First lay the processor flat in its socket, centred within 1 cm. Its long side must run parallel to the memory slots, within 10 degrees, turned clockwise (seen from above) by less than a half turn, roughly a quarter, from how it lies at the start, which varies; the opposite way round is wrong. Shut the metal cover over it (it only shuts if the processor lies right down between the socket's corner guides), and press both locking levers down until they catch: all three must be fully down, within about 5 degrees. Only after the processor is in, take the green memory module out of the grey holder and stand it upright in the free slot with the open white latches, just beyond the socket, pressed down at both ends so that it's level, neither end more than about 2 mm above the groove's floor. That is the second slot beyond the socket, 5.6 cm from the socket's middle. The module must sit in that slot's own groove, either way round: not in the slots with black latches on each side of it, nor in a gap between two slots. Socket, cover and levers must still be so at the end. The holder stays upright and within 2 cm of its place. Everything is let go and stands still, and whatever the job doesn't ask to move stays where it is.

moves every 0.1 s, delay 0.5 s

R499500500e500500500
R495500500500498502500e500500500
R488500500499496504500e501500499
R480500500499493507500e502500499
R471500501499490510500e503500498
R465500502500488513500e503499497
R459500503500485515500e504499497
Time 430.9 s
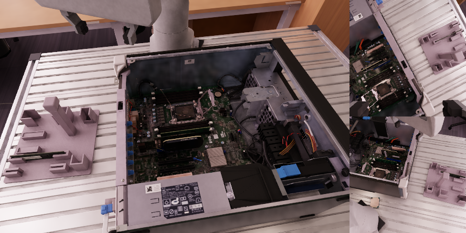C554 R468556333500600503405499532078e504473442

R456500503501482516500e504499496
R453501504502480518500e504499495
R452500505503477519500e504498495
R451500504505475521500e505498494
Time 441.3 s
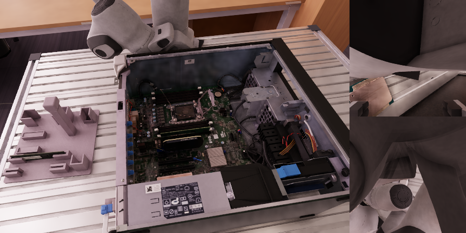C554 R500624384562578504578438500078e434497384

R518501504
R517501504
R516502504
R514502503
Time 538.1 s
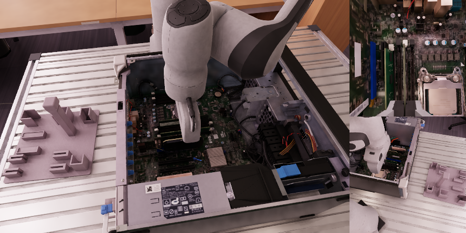C554 R503619334501600500486500599002e572533426

R500502500
R500502500
R500502500
R500502500
R500502500
R499502500
R499502499
R499502499
R499502499
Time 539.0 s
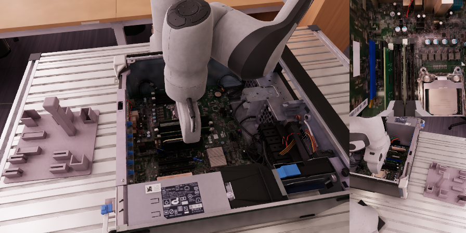C554 R503619334501600500486500599002e572533426

R499502499
R499502499
R500502499
R500502499
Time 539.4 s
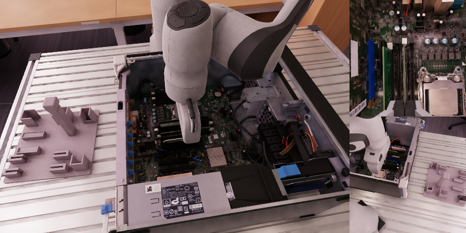C554 R503620334501600501486500599002e572533425

R500502500e499494497
R499502500e499494497
R499502499
R499502499
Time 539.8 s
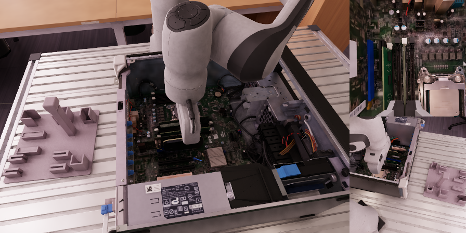C554 R503620334501600501486499599002e572534425

R499502499
R500502499
R500503499
R500503499
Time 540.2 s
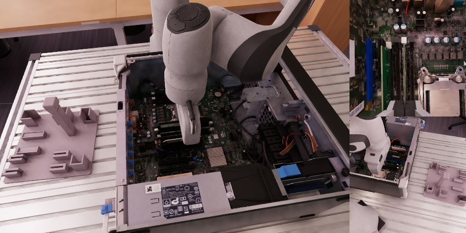C554 R503621334501600501486499599002e572534425

hold
hold
hold
hold
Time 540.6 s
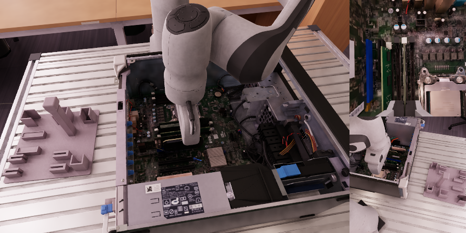C554 R503621334501600501486499599002e572534424

hold
hold
R502500501
R502500501
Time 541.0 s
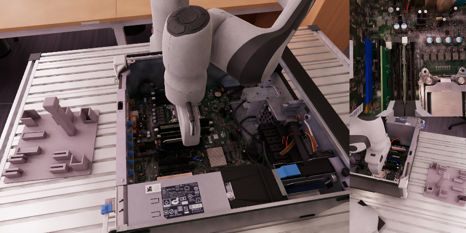C554 R503622334500600501486499599002e572534424

R502499501
R502499501
hold
hold
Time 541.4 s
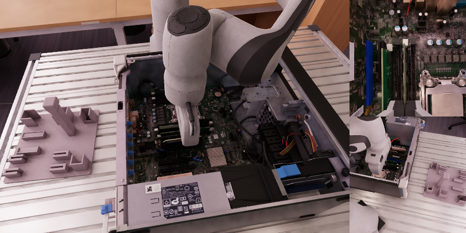C554 R502622334499600500485500599001e572534424

hold
hold
hold
R501499501
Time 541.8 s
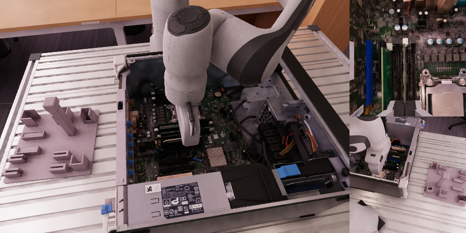C554 R502622334500600500486500599001e572533424

R501500501
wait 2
R502501501
R502501501
R502501501
R502501501
R502502501
R502503501
R502503501
R502504501
R502504501
R502505501e500496497
R502505501e500496497
R502506501
R502507501
R502507501
R502507501
R502508501
R502507501
R502506500
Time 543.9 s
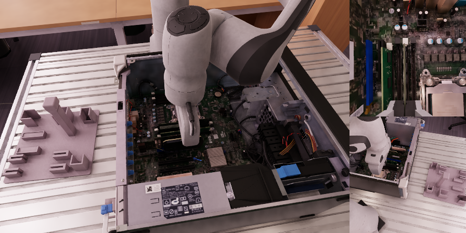C554 R502622334500600500486500599001e572532423

R500504500
R499503499
R499503499
R499503499
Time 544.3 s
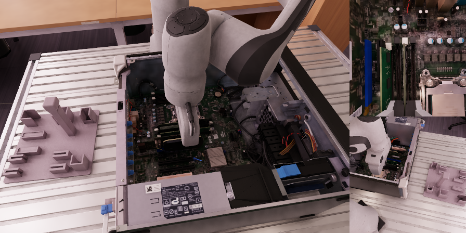C554 R503623334501600500485500599002e572532423

R499502499
R499502499
hold
hold
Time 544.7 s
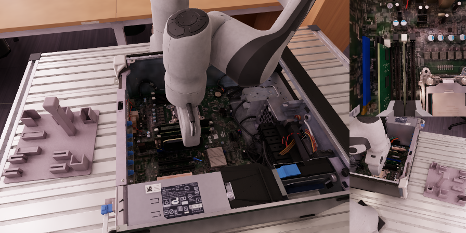C554 R503624334501600500485500599002e572532423

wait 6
R499501499
R499500499
hold
hold
R499500500500500501514
R499500500500500501510
R499500499500500501509
hold
hold
hold
hold
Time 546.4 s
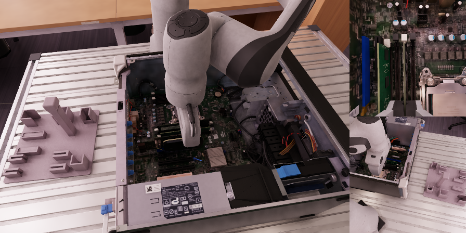C554 R503624334501600500485500599013e572532423

hold
R499497500
R499494500
R499488500
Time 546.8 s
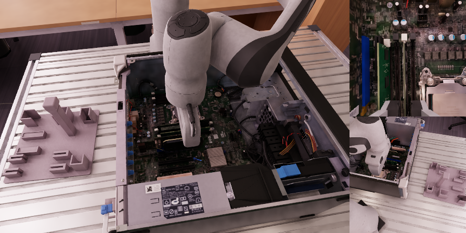C554 R503624334501600500485500599012e572531423

R499482500
R501467501
R503453503
R507445506501501501510
R509443511501501501510
R508450514501501501511
R506457515502501501505
R503465515502502501507
R501471514502502502505
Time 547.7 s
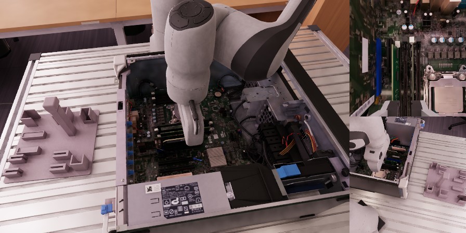C554 R505615331501600499484501599015e571529426

R498476513501502502505
R497480512501502503500
R496484512501502503500
R496487512502502503500
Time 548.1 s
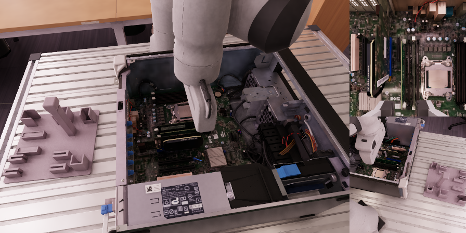C554 R509602332502600499483501599024e568525432

R495489512502502503500
R495489512501502503500
R495490511501502503500
R494490511501502503500
